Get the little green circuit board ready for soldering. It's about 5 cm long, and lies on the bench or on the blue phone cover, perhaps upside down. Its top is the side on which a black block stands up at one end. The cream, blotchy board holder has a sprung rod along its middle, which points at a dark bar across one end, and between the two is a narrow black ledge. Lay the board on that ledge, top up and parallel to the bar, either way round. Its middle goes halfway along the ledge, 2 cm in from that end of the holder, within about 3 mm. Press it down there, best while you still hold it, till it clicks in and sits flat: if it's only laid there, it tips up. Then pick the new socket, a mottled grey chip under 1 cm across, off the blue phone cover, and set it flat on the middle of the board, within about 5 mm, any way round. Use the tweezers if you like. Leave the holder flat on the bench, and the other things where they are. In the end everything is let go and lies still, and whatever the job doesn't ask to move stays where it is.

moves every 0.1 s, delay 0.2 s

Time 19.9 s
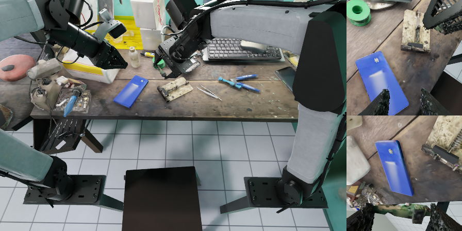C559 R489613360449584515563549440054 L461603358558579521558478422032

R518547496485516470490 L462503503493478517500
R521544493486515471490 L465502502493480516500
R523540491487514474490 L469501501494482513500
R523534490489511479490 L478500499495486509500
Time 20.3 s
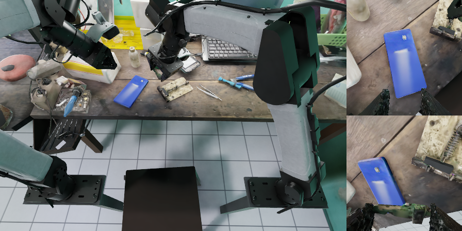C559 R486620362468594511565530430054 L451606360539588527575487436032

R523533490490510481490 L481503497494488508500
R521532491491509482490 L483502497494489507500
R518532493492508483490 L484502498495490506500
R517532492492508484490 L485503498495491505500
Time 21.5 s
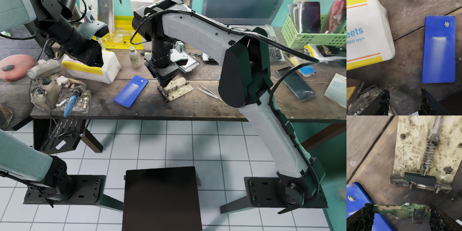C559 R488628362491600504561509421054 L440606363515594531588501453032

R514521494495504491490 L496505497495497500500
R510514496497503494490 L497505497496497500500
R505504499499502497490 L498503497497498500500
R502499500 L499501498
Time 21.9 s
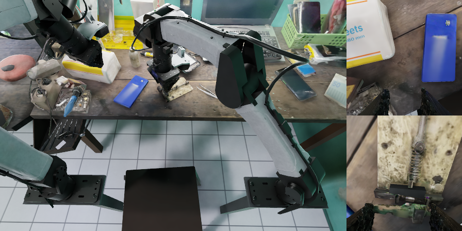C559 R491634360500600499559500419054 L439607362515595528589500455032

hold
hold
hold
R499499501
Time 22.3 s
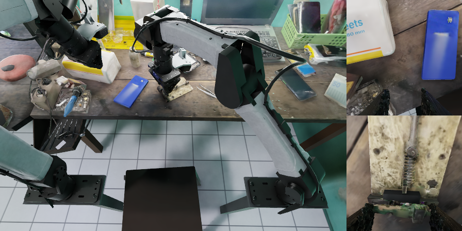C559 R492634360501600499558499418054 L439607362514595527590499456032

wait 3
R499503500500498501490
R499507499500497501490
R499507499500497501490
R499506499501497501490
R496500502502497502490
R497498502502497502490
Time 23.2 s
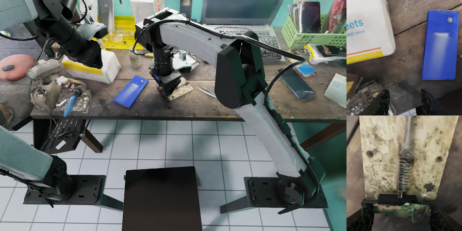C559 R493636359502600498558497418054 L439607362514595527590499456032

R499500501501498502490
R499503501501498502490
R499504500
R499505500
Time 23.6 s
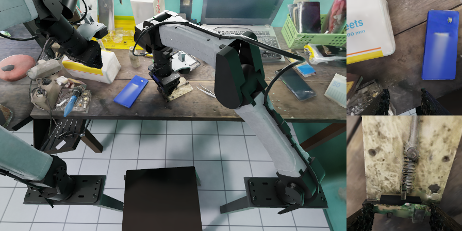C559 R492637359501600499558498419054 L439607362514595527590499456032

R499505500
R499505500
R499508500
R499509500
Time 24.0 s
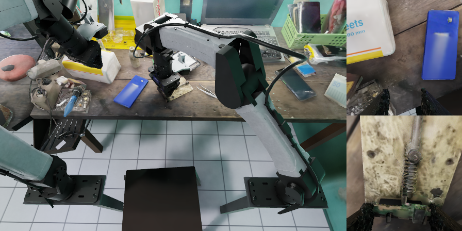C559 R492638359501600499559498419054 L439607362514595527590499456032

R499509500
R499509499
R499509499
R499509499
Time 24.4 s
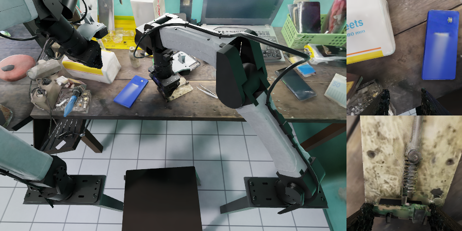C559 R492639359501600500559499419054 L439607362514595527590499456032

R499509499
R499509500
R499509500
R499509499
R499512499
R499515500
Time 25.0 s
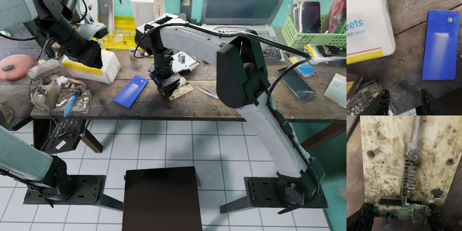C559 R492639359500600500559500419054 L439607362514595527590499456032

R499517500
R499516500
R499516499
R499516499
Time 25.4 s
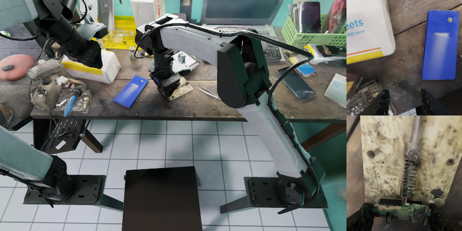C559 R492639359500600500559500419054 L439607362514595527590499456032

R499516499
R499516499
R500516499
R500516499
R500516499
R499507499499499499514
R499497499499499499505
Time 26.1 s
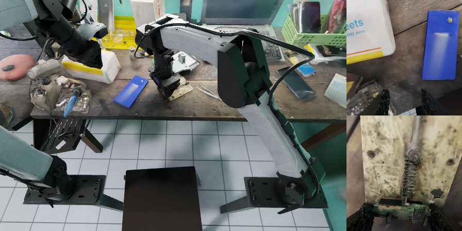C559 R492639359500600500559500419054 L439607362514595527590499456032

R499497500499499500508
R499498502
hold
hold
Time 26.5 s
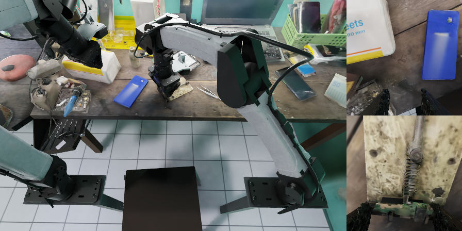C559 R492638359500600501559501419061 L439607362514595527590499456032

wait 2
R500489498
R500478498
R500467498 L509505503498499501500
R502463497 L519510507495498502500
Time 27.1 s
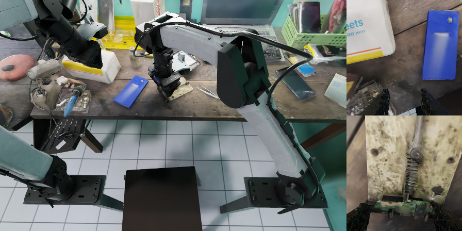C559 R491636360499600501559501420062 L439607362514595527590499456032

R516466494497499497500 L525514509494498502500
R530471490495499496500 L528517507493498502500
R536478489494500495500 L522513503494497502500
R541471495 L521511504495496502500
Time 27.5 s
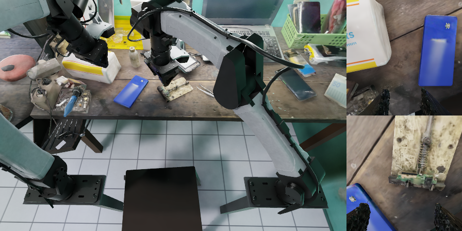C559 R490626361497600503560504420062 L444610365513596524590499456032

R542463500 L521512504494496503500
R537465501504500503500 L520512503494497502500
R533470506506499505500 L521514502494497503496
R534478508506499505500 L521514501493496503500
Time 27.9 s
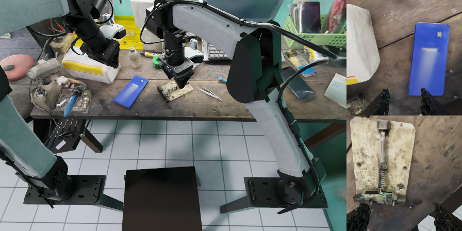C559 R504623357505600494559492420062 L450613367511597520590499457032

R532484507506499505500 L520513501494497503500
R534484509506499505500 L521515501493497503500
R535482509507499505500 L520516500493497503500
R531482508507498505500 L519515500493497503500
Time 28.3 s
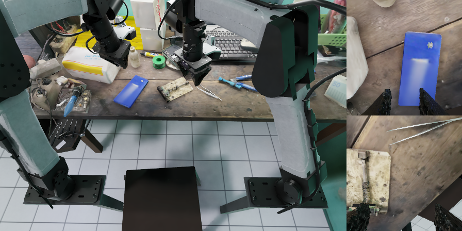C559 R517620357505600493559492419062 L457616370508598515591499459029

R534483507507498505500 L519517499493497503500
R536483507507498505500 L519518498492497504500
R533485507506498504500 L517517498493497504500
R532485507506498504500 L515520496492497504495
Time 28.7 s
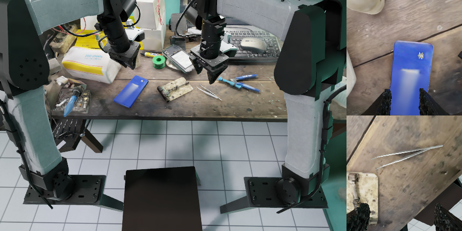C559 R529618357504600494559493419062 L463620372507599511592498460029

R528486506506498504500 L511520494493497504495
R526487503506498503500 L510519494493497503500
R522486504506499503500 L509517494494498503500
R515487504506499503500 L507513494495499503500
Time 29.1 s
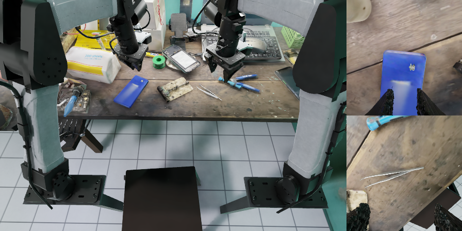C559 R540617358503600494559493420062 L467625374504600506593498462024

R508488504506499503500 L505514493495499503500
R503489503506499503500 L504515492495499503500
R501489503506499503500 L503517492495499503500
R501489503506500503500 L503517492495499503500
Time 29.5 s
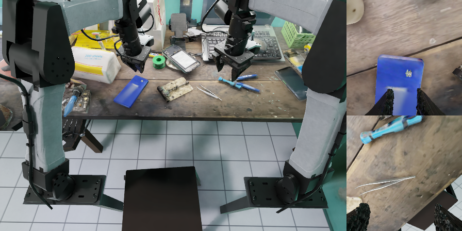C559 R545616358503600494560494420062 L468627374503600504593498463024

R501489503506500503500 L504516493496499502500
R501489503506500503500 L504516494496499502500
R501490504505501502500 L504516494497500502500
R500494503503500502500 L505514494497500502500
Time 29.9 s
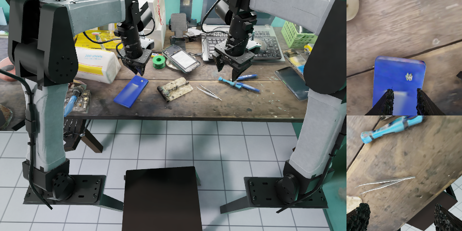C559 R545615358502600496560495420062 L468630374502600502593499464024

R499499502 L505511495
R499502501 L505509495
L504509495
R499501499 L504508496
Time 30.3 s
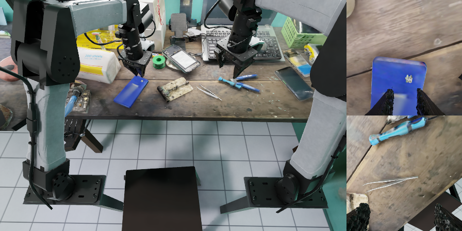C559 R545613359500600500560500420062 L468632374502600500593499464024

R499502499 L504508495
L503508496
L502505497
L500503498
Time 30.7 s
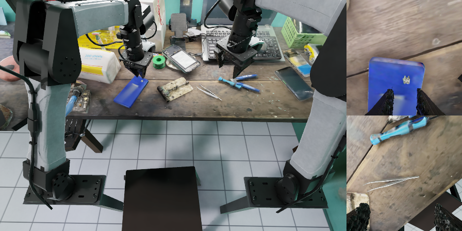C559 R545613359500600500560500420062 L469633373501600499593499464024

L499502499
L499502499
L499502499
L499502499
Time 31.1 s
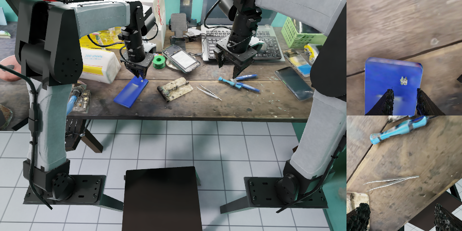C559 R545613359500600500560500420062 L470634373500600499593499465024

L499502499
L499502499
L499502499
hold
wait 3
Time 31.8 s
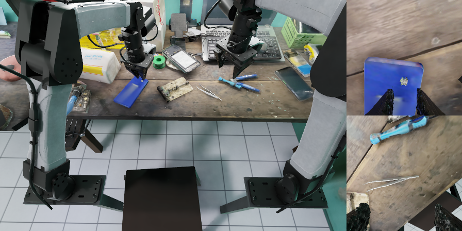C559 R545613359500600500560500420062 L469634372500600499593499465024

L499504500500504500500
L499508500500507500500
L499507500500508500500
L499507501501506500500
L500508502501504499500
L499506502500503500500
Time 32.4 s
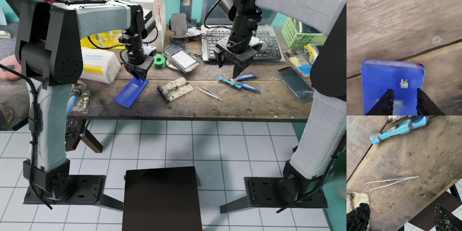C559 R545613359500600500560500420062 L469636372500600498592499461024

L500502503
L501500503
L501499503
L501498503
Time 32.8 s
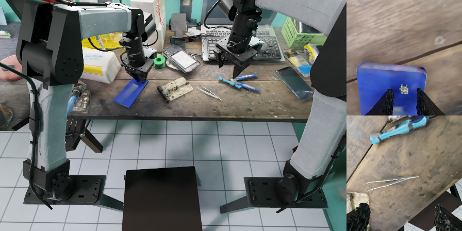C559 R545613359500600500560500420062 L469638371500600498592499460024

L501501503
L501504503
L501505503
L500504502
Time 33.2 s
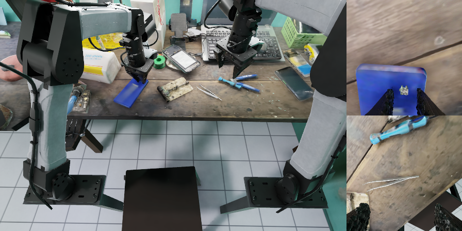C559 R545613359500600500560500420062 L469639372500600498591499459024

L500504501
L500504500
L500504500
L500504500
L500504500
L500504500
L500504500
L500504500
L500503500
L500503500
L500500500500500500495
L500497500500500500495
L500498500500500500494
L500498499500500499494
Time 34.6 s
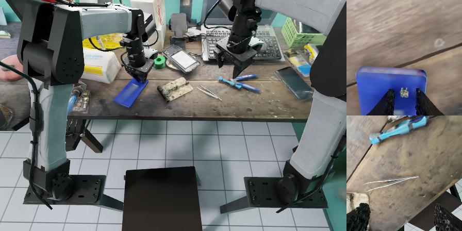C559 R545613359500600499560500420062 L469639372500600498591500458021

L500498499500500499494
L501498498500500500494
L501498498499500500495
L500498498499500500495
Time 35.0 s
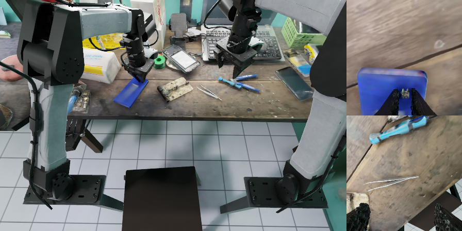C559 R545613359500600499560500420062 L469639372500600499591500458013

L499498498499500499495
L500498497499500499495
L501498497
L501498497
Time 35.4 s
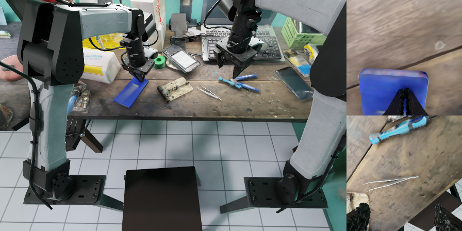C559 R545613359500600499560500420062 L469639373500600499591500458005

L500498497
L500484497499492500507
L502470497499485500500
L510463493500477500500
L518458489500472499500
L526466481500470500500
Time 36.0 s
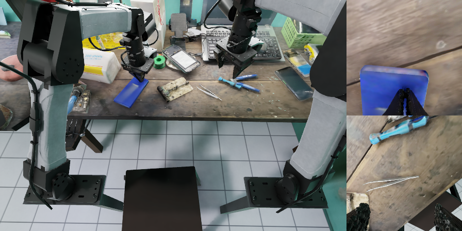C559 R545613359500600499560500420062 L469637373499600499593500463005

L532471477500469500500
L534473478501468499500
L534473480502467499500
L522474488502474498500
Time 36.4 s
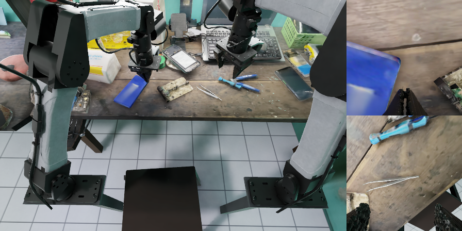C559 R545613359500600499560500420062 L477634368498600498599501487005

L520476489502475498500
L518478490502476499500
L519479489502477499500
L516479491501483499500
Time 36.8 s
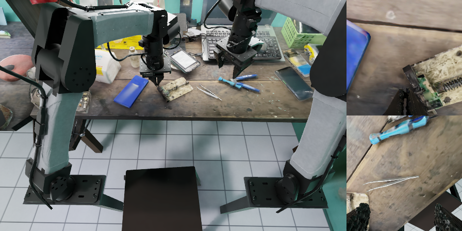C559 R545613359500600499560500420062 L485634363498600498600502509005

L512485493501485499500
L507489496501486499500
L505493496500487499500
L506496496500489499500
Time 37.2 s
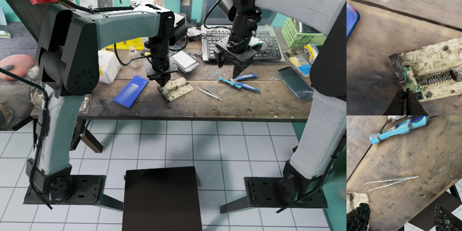C559 R545613359500600499560500420062 L490632361499600499597501524005

L507498495500490499500
L507501495500490499500
L507503495500490499500
L506502496500492499500
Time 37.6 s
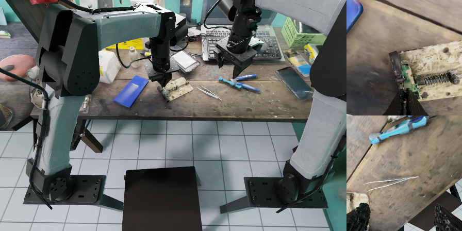C559 R545613359500600499560500420062 L491633360499600499595501533005

L505499497500494499500
L504496498500496499500
L504495498
L503495497
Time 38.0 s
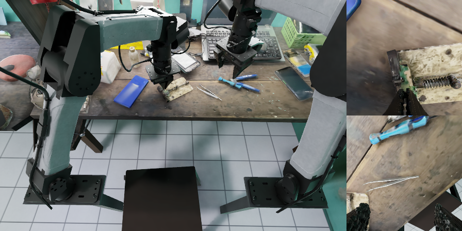C559 R545613359500600499560500420062 L491634360499600499593501538005

L503495497
L503495498
L502495498
L501495499
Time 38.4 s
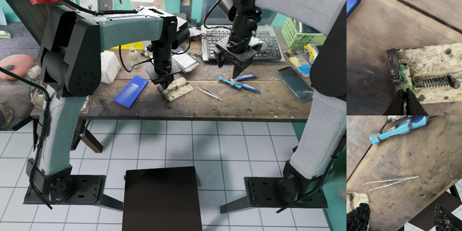C559 R545613359500600499560500420062 L492635360499600499592501539005

L501496500
L500496500
L500496500
L500496500
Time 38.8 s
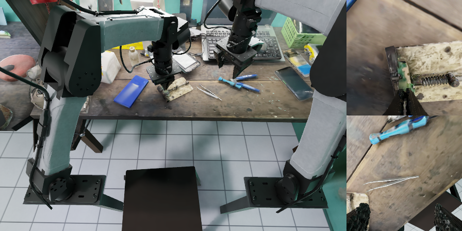C559 R545613359500600499560500420062 L492635359500600499592501540005

L500496500
L500496500
L500496500
L500496500
L500496501
L500496501
L500497501
L500498500
hold
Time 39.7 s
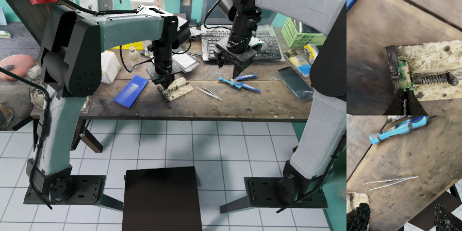C559 R545613359500600499560500420062 L492634359500600499592501540005

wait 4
L500502500
L501505500
L501508500
L501509500
L501509500
L501509500
L501509500
L501509500
L501511501
L501511501
L501510501
